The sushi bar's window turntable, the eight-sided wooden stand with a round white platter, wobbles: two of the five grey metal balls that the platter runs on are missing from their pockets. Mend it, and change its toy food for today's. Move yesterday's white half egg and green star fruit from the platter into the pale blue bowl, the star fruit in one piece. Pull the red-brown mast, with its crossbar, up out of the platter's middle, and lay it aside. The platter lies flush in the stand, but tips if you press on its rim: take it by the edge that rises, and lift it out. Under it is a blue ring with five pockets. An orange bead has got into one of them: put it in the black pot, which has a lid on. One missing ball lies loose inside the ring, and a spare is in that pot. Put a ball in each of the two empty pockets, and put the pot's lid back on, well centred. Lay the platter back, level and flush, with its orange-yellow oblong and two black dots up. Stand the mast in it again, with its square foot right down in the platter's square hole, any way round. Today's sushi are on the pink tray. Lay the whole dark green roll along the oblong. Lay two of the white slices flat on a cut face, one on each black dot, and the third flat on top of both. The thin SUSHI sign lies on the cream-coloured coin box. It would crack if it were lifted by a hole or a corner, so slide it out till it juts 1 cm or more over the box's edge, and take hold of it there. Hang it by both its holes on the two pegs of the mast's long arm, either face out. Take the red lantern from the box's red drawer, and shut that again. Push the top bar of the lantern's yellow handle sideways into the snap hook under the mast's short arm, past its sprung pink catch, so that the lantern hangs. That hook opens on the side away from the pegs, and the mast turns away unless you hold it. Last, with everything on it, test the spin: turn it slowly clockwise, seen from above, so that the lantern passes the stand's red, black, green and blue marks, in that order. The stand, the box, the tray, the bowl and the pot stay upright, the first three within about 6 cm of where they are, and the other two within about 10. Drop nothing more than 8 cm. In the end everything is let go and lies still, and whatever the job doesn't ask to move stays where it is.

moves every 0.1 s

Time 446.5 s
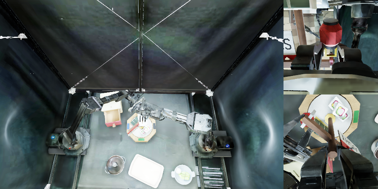C564 R504755330499600500496500400015 L512773344567505425575500567023

L506488494
L507488495
L508488494
L507488494
L507489492
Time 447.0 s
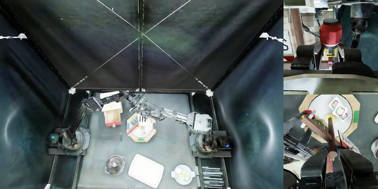C564 R504755330499600500496500400015 L514773343567504426574499567023

L508489491
L507489491
L508489489
L509489486500502497490
L509489485500502497490
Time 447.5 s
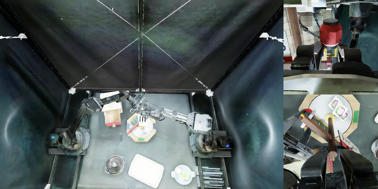C564 R504755330499600500496500400015 L515772342568504427573500568023

L509490484501502498490
L510490482501503498490
L508490486501503498490
L506490492
L507490490
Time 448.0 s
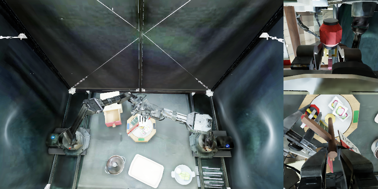C564 R504755330499600500496500400015 L517772339567503426574499567023

L507491490
L509490488
L510491485
L500500500500500500490
L500500500
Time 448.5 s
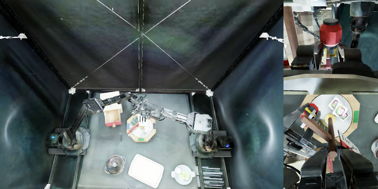C564 R504755330499600500496500400015 L518772339568503427573499568023

hold
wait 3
L497499500
L494500501502501501490
L494499502
L493499501
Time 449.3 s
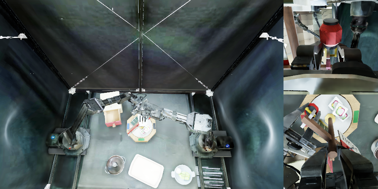C564 R504755330499600500496500400015 L517772340568503426574500568023

L490498503
L490497504
L496494498
L499493496502502499490
L500494497502502499490
L499494497
L499494498
L499494498
L499494498
L499495498
L499494498
L499495498
L499495498
L499495498
L499494498
L499495497
L499494498
L499494499
L499494499
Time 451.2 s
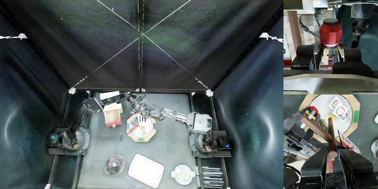C564 R504755330499600500496500400015 L516774340567504426574501567023

L500494499
L500494499
L499495499
L499494499
L500494499
L500495498
L500494499
L500494499
L500494499
L500494499
L499492499502501499521
L498489498502502498521
L499490499501501498514
L501492500
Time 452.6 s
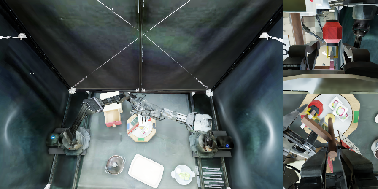C564 R504755330499600500496500400015 L515774340566505425575500566042

L501492500
L502492500
L501492500
L502493500
L502491501
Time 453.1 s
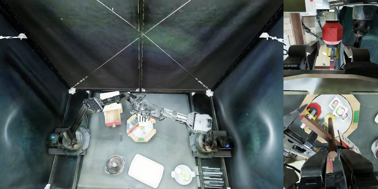C564 R504755330499600500496500400015 L515774340566505425575500566042

L501492500
L501492500
L501492500
L502492501
L502493500
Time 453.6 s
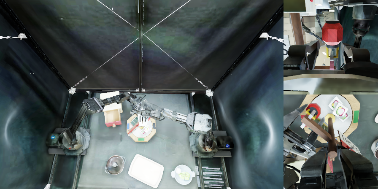C564 R504755330499600500496500400015 L515774340566505425575500566042

L502491500
L501492500
L502491501
L501492500
L501492500
L502492500
L501492500
L502492500
L502492500
L501492500
L502492500
L501492501
L502492500
L501492500
L502492500
L493485511
R500501500500500499490 L485478522499499497500
L476479526500499500516
L471481526502498503516
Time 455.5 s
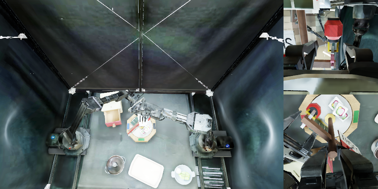C564 R504754330499600500496500400015 L510773344565505425575502566052

R500502500 L468485513505500509508
L467488503508501514500
R499502500 L465491496510501517500
L464490495511501517500
L464493496513501517500
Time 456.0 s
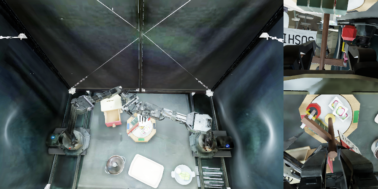C564 R504754330499600500496500400015 L495773345559530425575513565057

L464494497514501517500
L467494493515501517500
L470494490516503516500
L473494491517503515500
L476494490517503514500
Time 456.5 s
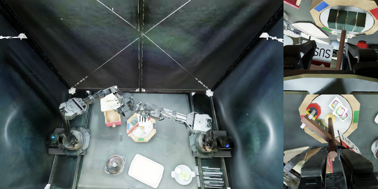C564 R504755330500600500496500400015 L481774342544561434573519566057

L479494491517503512500
L480494492517503512500
R500500500500500500521 L481495492518504512500
R501500500500500500521 L482494492519504511500
R500500500500500500515 L489495496513502506500
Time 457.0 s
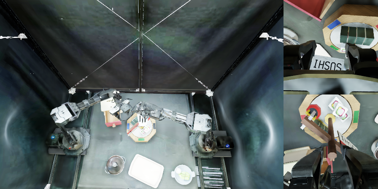C564 R504755330500600500496500400032 L472773339527582450573516566057

R500500500 L496496501507501502500
L499497502
L500496501
L501495500
L502495500
L502495500
L501495500
L501495500
L501495500
L501495500
L502495500
L501495500
L502495500
L501494500
L502495500
L502495500
L501495500
L501495500
L501495500
L501495500
L502495500
L501495500
L502494500
L502495500
L502495500
L502495500
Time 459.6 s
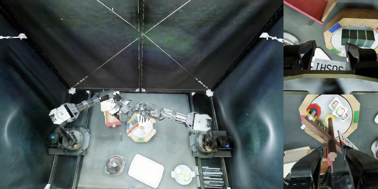C564 R504754330500600500496500400033 L471774339524585453574515566057

R500500501500500501500 L494493497507501502500
R500499500 L487490493515502504500
L483491490519504506500
R502499501 L483495489520505508500
R501496502500484502500 L482498492520505508500
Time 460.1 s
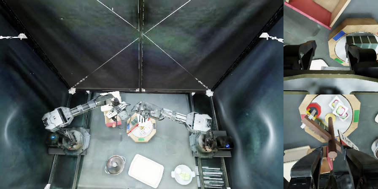C564 R503755330499600500499500400033 L465772337515595473575507566057

R501493503500468502500 L482498493521506507500
R501491503500460501500 L481498493521507506500
R502491505500459501500 L481499493521507505500
R500491506500459501500 L482499494521508504500
R500493506500459501500 L484501495520508503500
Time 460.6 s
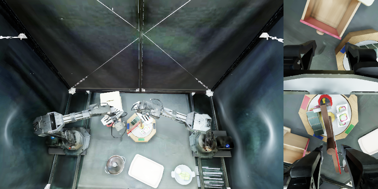C564 R503752330499600499560500420033 L457772334505600503581494558057

R500495505501459501500 L486503494519509503500
R499496505501460501500 L487506494518509504500
R499497505501459501500 L489511493517511505500
R499498505501459501500 L489515492517512506500
R499499506501459501500 L493524491516514509500
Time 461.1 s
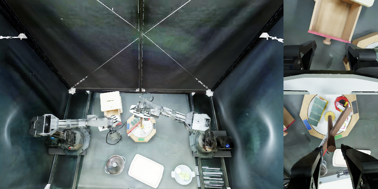C564 R503751329499600499597501476033 L451776330500596529590487542057

R500499506501459501500 L495532489515515512500
R499498505501459501500 L498538489513515515500
R499498505501459501500 L500539490512515515500
R499498505501459501500 L500537495510512512500
R499497504501459501500 L499536500508510509500
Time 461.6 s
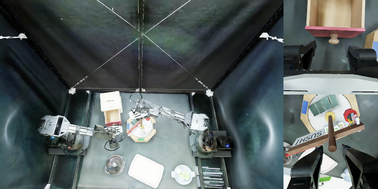C564 R504751329500600499590500543033 L451791326491588546598499521057

R498498504501459501500 L496533509504505506500
R498497503501459502500 L494532516502501503500
R498498501501458502500 L495520514
R498498501501458502500 L496511509
R497498501500458501500 L497504504
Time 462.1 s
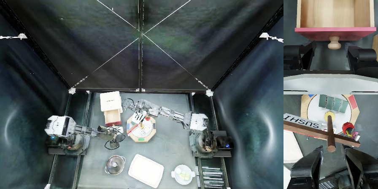C564 R504752330500600500543500590033 L450799329490587548598501518057

R497498500500458501500 L497503502
R497497499500458502500 L497503503
R497498499501458502500 L497503503
R497498499501458502500 L497503502
R498496499500457502500 L497503502
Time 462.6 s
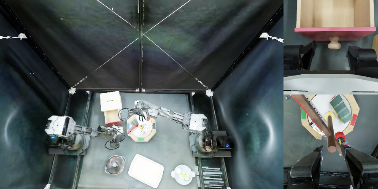C564 R504752330500600501476499597033 L450799329490587548598501518057

R498497499500457501500 L496503503
R499496499500458502500 L497503502
R499496499500458502500 L497503502
R499496498500458502500 L497503503
R499495497500457502500 L497503503
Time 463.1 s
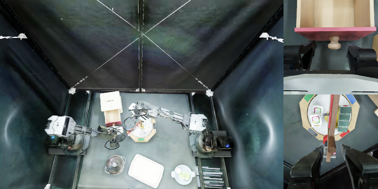C564 R503752331500600501419500559033 L450799329490587548598501518057

R500494498500458502500 L497503503
R501493498500458502500 L497503502
R501492497500458502500 L497503502
R501493497500474502500 L500502501501500501500
R500495498500490501500 L503500500501501500500
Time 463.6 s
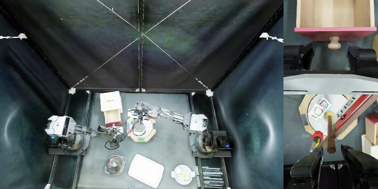C564 R503752331500600501400500508033 L450799329490587548598501518057

R501494497 L503500499
R501495498 L502501500
R500494498 L502501500
R500494498 L502501500
R501494498
R500494498
R500494498
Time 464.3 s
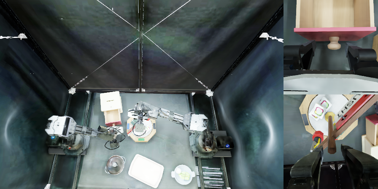C564 R503752331501600501400501508033 L450799330490587549598501517057

R500494498
R500494498
R500495499
R500494498
R500494498
R500494499
R500494499
R500495498
R500494499
R500494498
R500495498
R500495499
R500493498
R500494498
R500494498
R500494498
R500495499
R500495499
R500495499
R500496499
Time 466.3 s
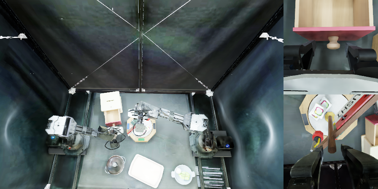C564 R503752331500600501400500507033 L451799330490587549598501517057

R500496499
R500497500
R500497499
R500497499
R500497499
R500497499
R499497499
R500497499
R500497499
R500497499
R500497499
R500497499
R500497499
R500497500
R500498499
R501501499 L499499505
R502505498499500502500 L498497511500501499500
R503505498 L498496513
R502504499 L498496514
R502502500499500500467 L495497519
R502501500499500499467 L493498525
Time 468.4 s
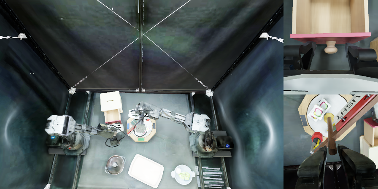C564 R503752330498600500400498506017 L451798335492587549599500516057

R502501501499500499481 L491498530
R501501501499500500487 L490500531
R501501501500501500487 L491499531
R501501500500501500487 L492498530
L493499530
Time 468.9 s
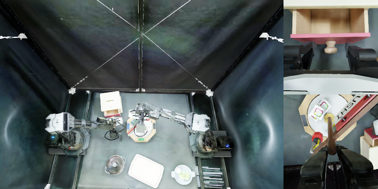C564 R503752330498600500400498506015 L449798347492587549599500516057

R501502501 L495499530
L496499525
L497500520
L497500516
R501501501 L497500515
